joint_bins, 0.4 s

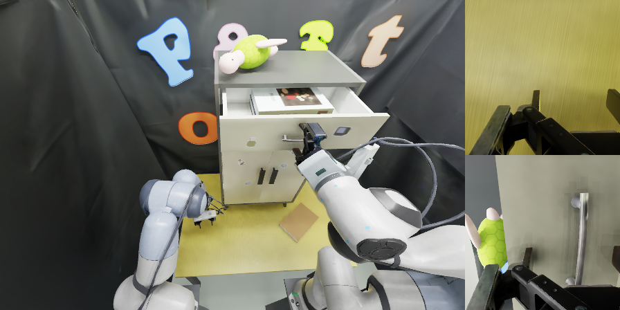R joints 82 -71 -11 -141 -86 104 -22, 350 -166 947, 99 3 -16, -16 0 -99, 88. L joints -15 38 3 -128 -19 145 -6, 405 205 136, -36 -7 -93, -20 98 0, 74. Camera -55 67 1309, 68 -4 -73, -6 -100 1

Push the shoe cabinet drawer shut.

128 138 104 134 102 148 134 254 128 128 128 128 128 128 128 214
